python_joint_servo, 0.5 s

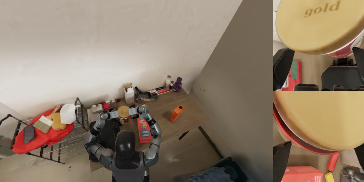R joints -88 -34 28 16 -2 23 83, 363 10 226, 20 68 -71, 87 20 44, 82. L joints -68 68 -18 -15 -19 47 -69, 336 117 228, 47 -60 -64, -87 -20 -45, 82. Camera -127 -39 1082, 66 0 -75, 2 -100 1
right.servo_j([-1.542, -0.589, 0.484, 0.278, -0.028, 0.401, 1.443])
right.gripper.move(0.082)
left.servo_j([-1.186, 1.181, -0.307, -0.268, -0.328, 0.825, -1.199])
left.gripper.move(0.082)

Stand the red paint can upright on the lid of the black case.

right.servo_j([-1.733, -0.417, 0.617, 0.379, 0.108, 0.374, 1.383])
left.servo_j([-0.861, 1.367, 0.102, -0.405, -0.462, 0.846, -1.229])
